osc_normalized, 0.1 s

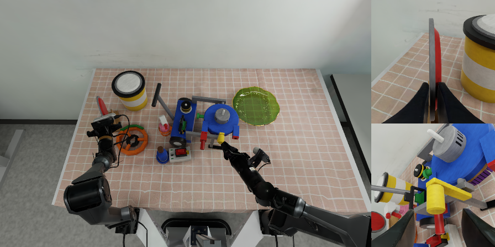R 244 -111 207, 83 37 -41, -11 -62 -78, 45. L 402 427 157, 90 32 -28, 33 -94 -1, 7. Camera -42 36 947, 47 2 -88, 1 -100 -2

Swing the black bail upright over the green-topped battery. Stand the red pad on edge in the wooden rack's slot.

[0.001, 0.002, -0.003, 0.000, 0.000, 0.000, 0.09, 0.000, 0.000, 0.000, 0.000, 0.000, 0.000, 1.00]
